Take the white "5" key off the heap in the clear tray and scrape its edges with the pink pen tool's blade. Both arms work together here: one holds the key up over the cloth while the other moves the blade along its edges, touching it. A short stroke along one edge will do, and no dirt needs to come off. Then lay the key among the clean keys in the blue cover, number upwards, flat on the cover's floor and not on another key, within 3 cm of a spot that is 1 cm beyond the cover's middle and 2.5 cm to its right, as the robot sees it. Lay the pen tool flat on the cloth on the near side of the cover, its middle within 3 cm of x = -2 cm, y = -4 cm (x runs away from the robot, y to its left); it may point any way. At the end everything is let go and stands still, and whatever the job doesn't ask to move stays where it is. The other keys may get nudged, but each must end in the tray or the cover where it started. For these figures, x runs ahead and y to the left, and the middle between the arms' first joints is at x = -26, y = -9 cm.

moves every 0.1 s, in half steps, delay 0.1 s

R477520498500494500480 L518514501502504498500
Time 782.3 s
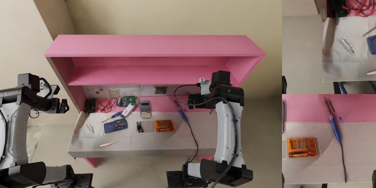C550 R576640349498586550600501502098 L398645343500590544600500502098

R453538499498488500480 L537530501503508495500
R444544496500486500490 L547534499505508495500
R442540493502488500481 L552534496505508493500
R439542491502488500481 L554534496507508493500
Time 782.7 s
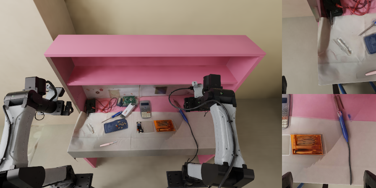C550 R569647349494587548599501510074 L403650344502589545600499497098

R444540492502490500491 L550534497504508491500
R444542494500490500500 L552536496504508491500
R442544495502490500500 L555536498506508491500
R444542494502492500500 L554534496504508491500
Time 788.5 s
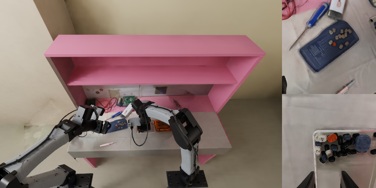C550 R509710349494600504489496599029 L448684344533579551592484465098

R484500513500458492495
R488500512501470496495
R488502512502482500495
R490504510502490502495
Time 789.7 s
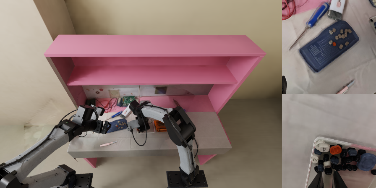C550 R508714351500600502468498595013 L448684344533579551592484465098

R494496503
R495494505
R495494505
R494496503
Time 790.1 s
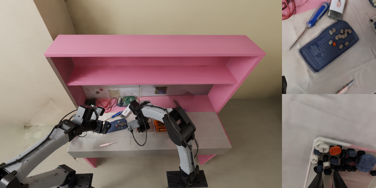C550 R507714351499600503467497594013 L448684344533579551592484465098

hold
hold
hold
R501504496498502500500
R503510493496502499500
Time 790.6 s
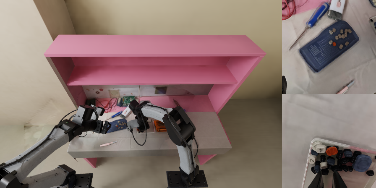C550 R507714351499600503467497594013 L448684344533579551592484465098

R506514491495502497500
R508518488493502495500
R506514491
R505510493
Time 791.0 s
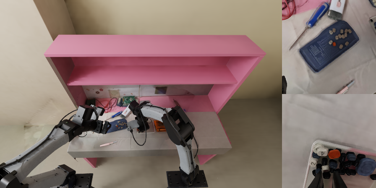C550 R507715351500600501467499594013 L448684344533579551592484465098

R509506496
R516506497
R522506500
R526506499
R533506500
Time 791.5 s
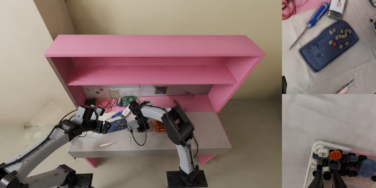C550 R507716351500600501466499594013 L448684344533579551592484465098

R539506501
R533492500502502500500
R524478497504500501500
R518468499509500502500
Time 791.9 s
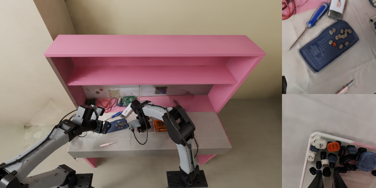C550 R509716352499600500466500594013 L448684344533579551592484465098

R511458504511502506500
R506468499509502504500
R501486494504502501500
R498498490500502498500
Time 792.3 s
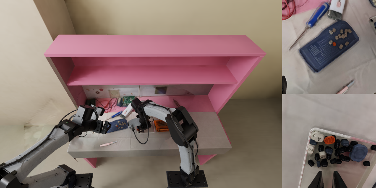C550 R509712353497600504466496594013 L448684344533579551592484465098

R496502491
R494502491
R490506492
R490508492497504496500
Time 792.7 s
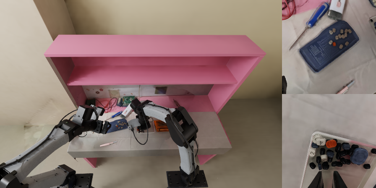C550 R508712352496600503465496594013 L448684344533579551592484465098

R491508494497504496500
R493504497
hold
hold
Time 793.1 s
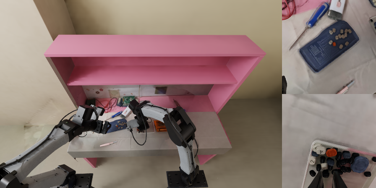C550 R506713351497600503465496594013 L448684344533579551592484465098

hold
R504504497499516496500
R506510497497528496500
R506514497497524496500
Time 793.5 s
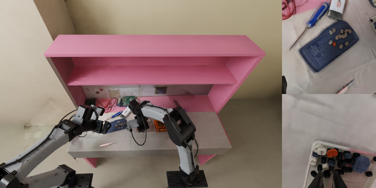C550 R506713351498600502470497595013 L448684344533579551592484465098

R508516499497516494500
R508516499497508494500
R508516499497504494500
R506510499
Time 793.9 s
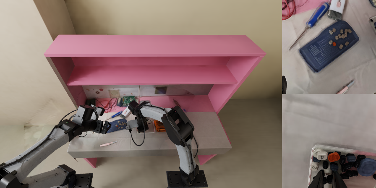C550 R506716350499600500476500597013 L448684344533579551592484465098

R506506501
R506506499
R506506499
R506504499
R506506499
R506504499
R506504501
R504504499
R504504499
R504504499
R504504499
R504504499
R504504499
R504504499
R504502499
R504502499
hold
R502502500
R502502498
R502502500
R503488504505498503500
R503476507507496505500
R503470507509494506500
R502464510510492508500
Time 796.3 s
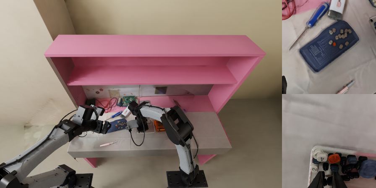C550 R506716350500600500476500597013 L448684344533579551592484465098

R501470506507494507500
R499476504505496507500
R498482502503498506500
R498482502503498506500
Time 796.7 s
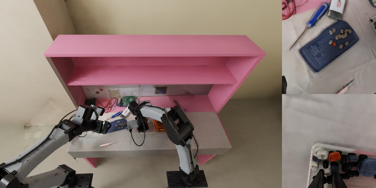C550 R507716350501600500474500597013 L448684344533579551592484465098

R498482502503498507500
R496482503503498507500
R498482502503498506500
R498482502503498506500
R498482502503498507500
R498482502503498506500
R498484502503500506500
R495484505505500505500
R494488503
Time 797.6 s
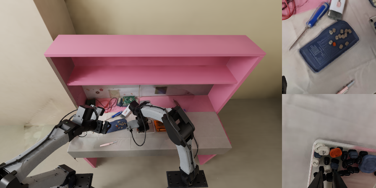C550 R508715350500600501473499596013 L448684344533579551592484465098

R496494501
hold
hold
hold
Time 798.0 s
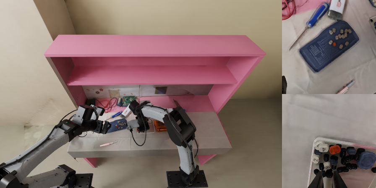C550 R507714350499600502473498596013 L448684344533579551592484465098

hold
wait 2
R500502502498492500500
R505504503498482500500
R507504505498474500500
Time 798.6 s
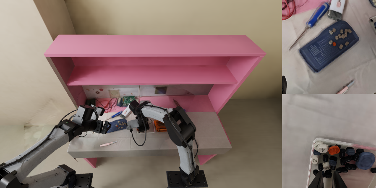C550 R507714350499600502472497596013 L448684344533579551592484465098

R509506506500470498500
R507510503498478498500
R506516499495486497500
R506520497495492495500
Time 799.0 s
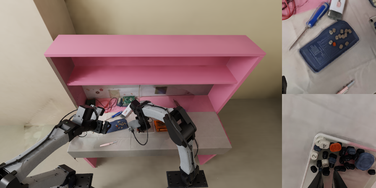C550 R508714351499600502461497592013 L448684344533579551592484465098

R505526495493496495500
R505526495493496495500
R505524495493498495500
R503526493493498495500
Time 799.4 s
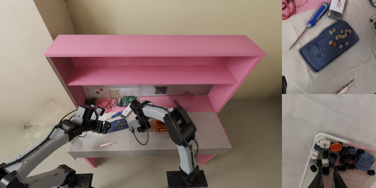C550 R508714351499600502459497591013 L448684344533579551592484465098

R499524492493498495500
R496526491493498495500
R492524489493498495500
R494524491493500495500
R494522491493500495500
R495522493495500495500
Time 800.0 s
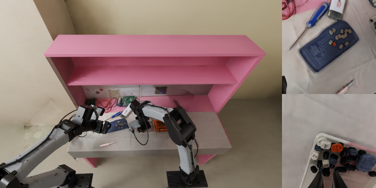C550 R508714351499600502459498591013 L448684344533579551592484465098

R495520493495500497500
R495520493495500497500
R495522493495500495500
R495518493495500497500
R496508499
R496502501
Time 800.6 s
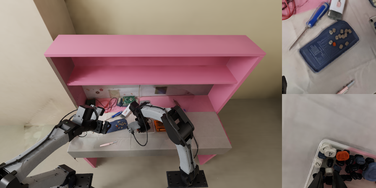C550 R508717350501600500459501591013 L448684344533579551592484465098

R496502501
R496502501
hold
hold
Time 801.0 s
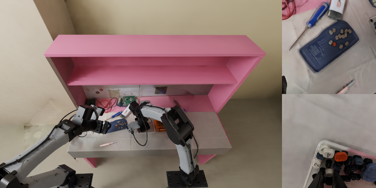C550 R508717350501600500459500591013 L448684344533579551592484465098

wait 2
R500500500500500500495
R500500500500500500495
R500500500500500500495
R502500500500500500495
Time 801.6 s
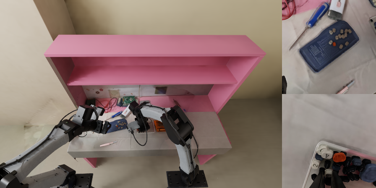C550 R508717351501600500459500591010 L448684344533579551592484465098

R502500498500500500495
R502500498500500500508
R500494500
R498488502502500502500
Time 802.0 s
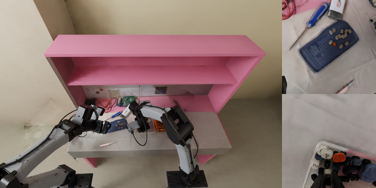C550 R508717351501600500459500591009 L448684344533579551592484465098

R497480505505500505500
R495472507507500507500
R493460507510500508500
R492448510512500510500
R490438512515500513500
R490430514517500513500
R494442511514500512500
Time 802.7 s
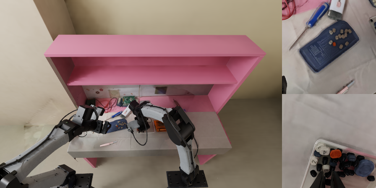C550 R507714351498600503459497591010 L448684344533579551592484465098

R496456509510500508500
R499466506507500507500
R499470506507500505500
R499470506507500505500
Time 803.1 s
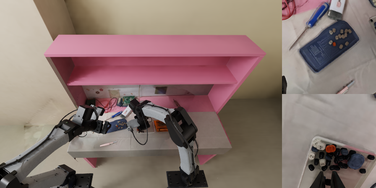C550 R506711352496600505459494591010 L448684344533579551592484465098

R499470506507500505500
R499472506507500505500
R499480506505500503500
R503492504
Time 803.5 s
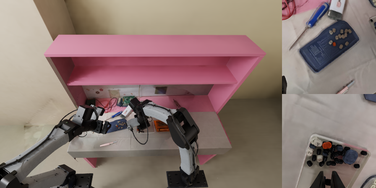C550 R505708352494600507459491591010 L448684344533579551592484465098

hold
hold
R519512505495504495500
R536526507490506492500
R549536509488508488500
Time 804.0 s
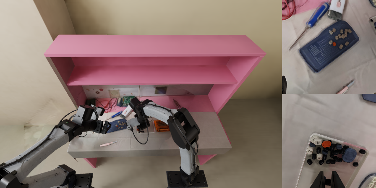C550 R506707352494600507460491591010 L448684344533579551592484465098

R553548510483508487500
R541554502486504488500
R526552499490502490500
R517546495493500493500
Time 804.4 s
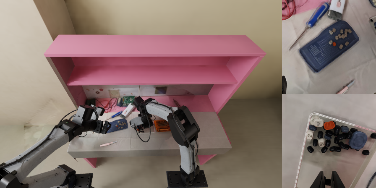C550 R512710354498600503464497593010 L448684344533579551592484465098

R517550493493500493500
R519548490491500494500
R518542488490500492500
R519536490493500493514
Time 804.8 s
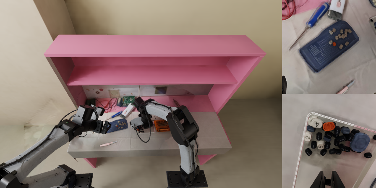C550 R513712354498600503464497593010 L448684344533579551592484465098

R517534491493500493506
R516534489493500493500
R517532491493500493500
R515528493493500495500
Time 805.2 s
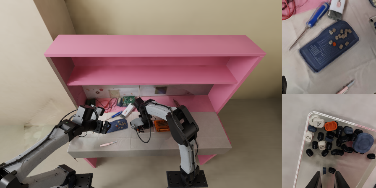C550 R513715354499600501464499593017 L448684344533579551592484465098

R509518496
R504508499
hold
hold
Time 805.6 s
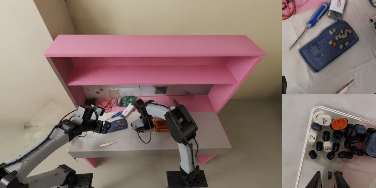C550 R515717353500600499464501593017 L448684344533579551592484465098

R496486503504500501500
R493470507509500504500
R489462508509500506500
R485454507512500508500
R476460503511500506500
R471468497509500504500
R468478494507500503500
R473478495507500503500
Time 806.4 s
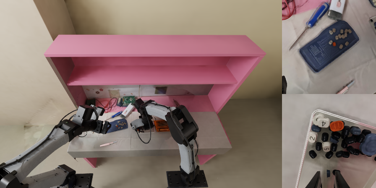C550 R513715353499600501463499593017 L448684344533579551592484465098

R475480499505502503500
R476482501505502503500
R473484499
R469488498504502501500
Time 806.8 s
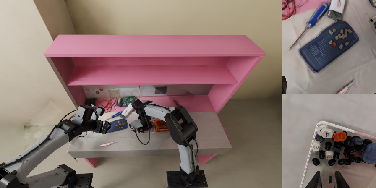C550 R511715352499600501463499593017 L448684344533579551592484465098

R469490498
R474488501
R479486506
R481482510505502503500
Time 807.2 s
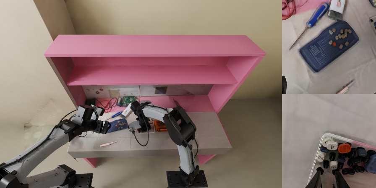C550 R510716350500600500463500593017 L448684344533579551592484465098

R483482509
R482482512505502503500
R482482512505502503500
R485486507
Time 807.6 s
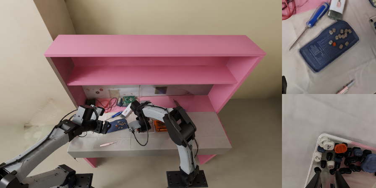C550 R509715351499600501463498593017 L448684344533579551592484465098

R494494501
hold
hold
hold
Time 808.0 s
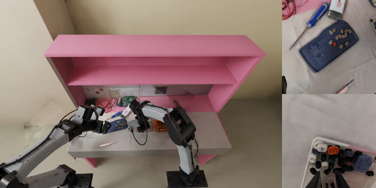C550 R507714351498600502464497593017 L448684344533579551592484465098

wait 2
R500506498500496498500
R501512496498492498500
R501514494497492496500
R501514496498494498500
R501512496498494498500
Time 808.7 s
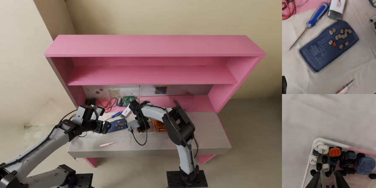C550 R507715351499600501463499593017 L448684344533579551592484465098

R503512495498494498500
R501510496
R502508498
R502506498
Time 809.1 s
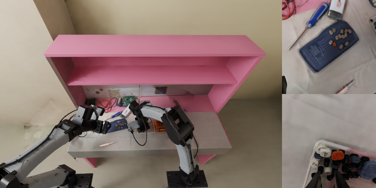C550 R508716351500600500462500593017 L448684344533579551592484465098

R502504498
R502504498
R500504498
R502504498
R501504496
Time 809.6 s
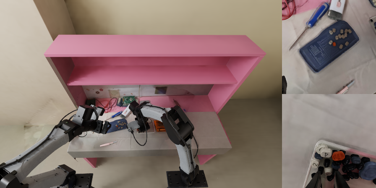C550 R508716351500600500461500592017 L448684344533579551592484465098

R503504495
R503504495
R503504495
R503504495
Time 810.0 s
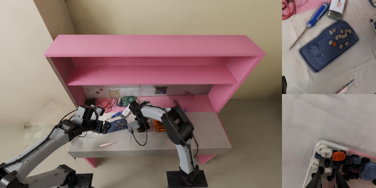C550 R508716351500600500460500592017 L448684344533579551592484465098

R503504495
R502504498
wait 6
R500500500500500500495
R500500500500500500495
R500500500500500500495
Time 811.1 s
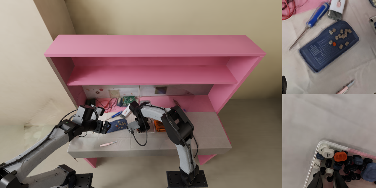C550 R508717350501600500460500592014 L448684344533579551592484465098

R500500500500500500495
R500500500500500500495
R502500498500500500495
R500494500500500500495
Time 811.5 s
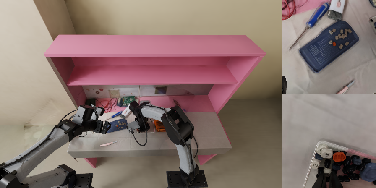C550 R508717351500600500460500592007 L448684344533579551592484465098

R500488500502500502495
R496480503505500503495
R497474505505500505508
R495464505507500507500
R493454507510500508500
R490446512512500512500
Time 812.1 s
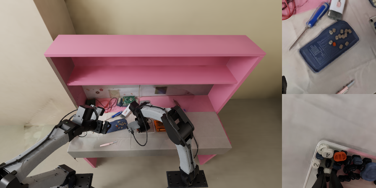C550 R508716350500600500460500592007 L448684344533579551592484465098

R487440515515500513500
R488448512512500510500
R492458510510500508500
R492466510507500507500
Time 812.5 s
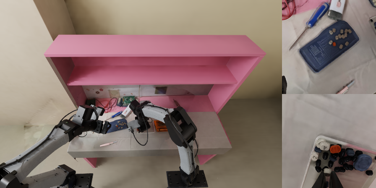C550 R507713351498600503460496592007 L448684344533579551592484465098

R492466510507500507500
R492466510507500507500
R492466510507500507500
R492470510507500507500
R494478509505500505500
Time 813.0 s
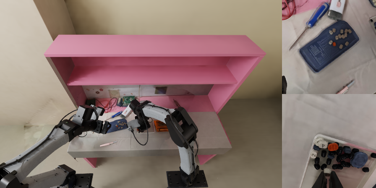C550 R507711351496600505460494592007 L448684344533579551592484465098

R495488507
R495494505
R495494505
R495494505
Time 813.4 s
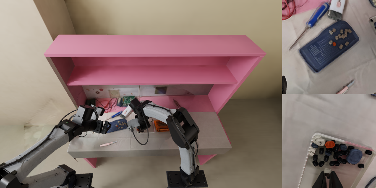C550 R507709352495600506460492591007 L448684344533579551592484465098

R496496503
hold
hold
hold
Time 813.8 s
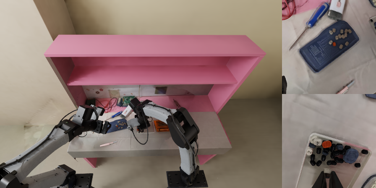C550 R506709352495600507460491591007 L448684344533579551592484465098

R498486498501502508500
R496472499505502513500
R496470489499508527500
R498482478492512534500
R504500467483514538500
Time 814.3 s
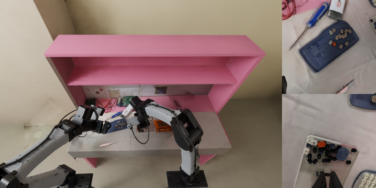C550 R504702352483598511462484591007 L448684344533579551592484465098

R507508462477516539500
R504506458475516541500 L496514491501514504495
R500502459476516543500 L490528480500530508495
R498500458474516544500 L488542468498544513494
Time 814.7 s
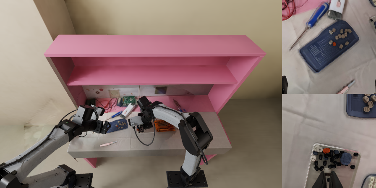C550 R504701349463593506472483594007 L447685344534580550591486461094

R498502458474518544500 L489546461498554513494
R498502456472518544500 L492546459498558513494
R500500455472516544500 L494546456498560513494
R500498455472516544500 L493546454498562513494
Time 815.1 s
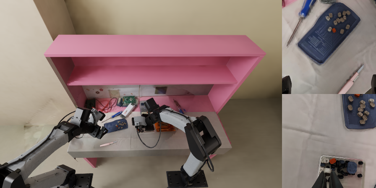C550 R503700345443582503483484597007 L444692340538583541581492441085

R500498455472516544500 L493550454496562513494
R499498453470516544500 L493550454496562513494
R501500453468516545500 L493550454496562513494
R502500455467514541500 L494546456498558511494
